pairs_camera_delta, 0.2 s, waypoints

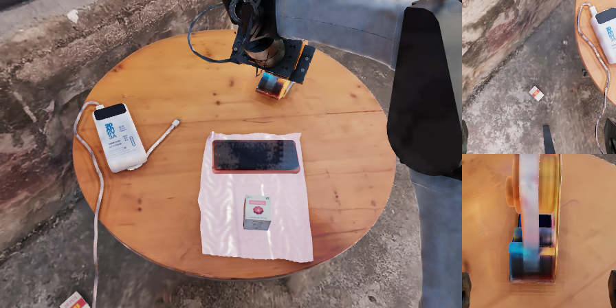R 89 -183 647, 27 -5 96, 90 36 -24, 97. L -412 -72 289, -7 13 99, 100 -3 7, 98. Camera 529, 5 -59 -81

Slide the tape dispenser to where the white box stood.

R: position x=+0 y=-6 z=+4 rotation rx=+1.0 ry=+0.2 rz=+0.1 grip=+1 | L: position x=+0 y=+0 z=+0
